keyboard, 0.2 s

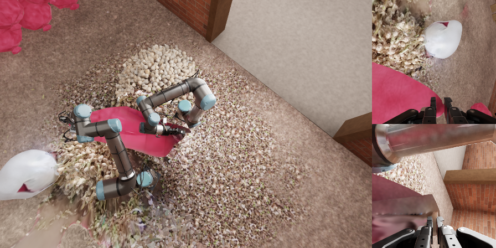R -22 1373 294, 89 46 -1, 46 -89 0, 9. L -717 1127 303, -67 75 0, -75 -67 1, 15. Camera 1927, 0 97 25, 100 0 0

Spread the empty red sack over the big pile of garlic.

R> a10 f1 w6 q1 x8 L> a7 r4 s1 q1 x15
